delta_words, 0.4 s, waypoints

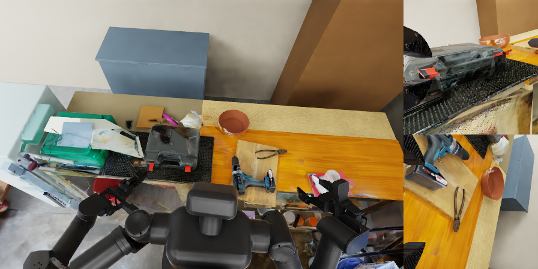R 499 1006 358, -27 59 76, 94 1 33, 105. L -261 1115 445, 55 37 75, -32 92 -23, 34. Camera 1239, 2 85 52, 100 -2 0

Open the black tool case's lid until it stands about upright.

R right 0 L left 4 down 21 tipaway 12 ccw 7 tipright 10 close 1
